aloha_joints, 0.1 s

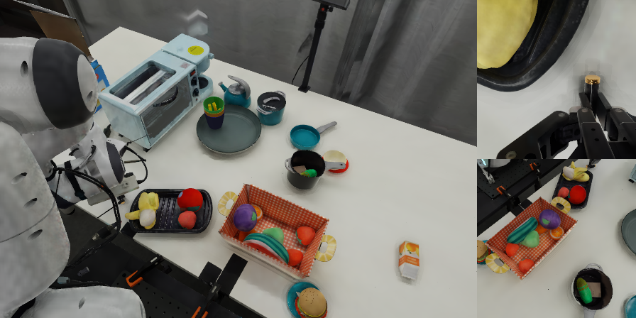R joints 32 26 8 -144 -19 174 5, 328 322 19, 1 6 -100, -80 60 2, 14. Camera 72 -255 871, 53 28 -80, 47 -89 0
[0.551, 0.462, 0.136, -2.505, -0.340, 3.031, 0.084, 0.15]

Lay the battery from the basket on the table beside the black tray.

[0.598, 0.467, 0.093, -2.490, -0.365, 3.028, 0.117, 0.00]
